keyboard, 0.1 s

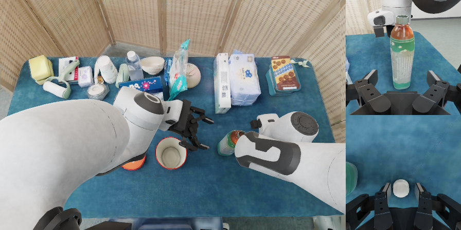R 339 803 166, 0 100 -1, 99 0 12, 43. L 139 679 195, 88 43 -22, -24 -1 -97, 85. Camera 828, 2 93 37, 100 -2 0

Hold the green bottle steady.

R> r5 L> d1 f2 w1
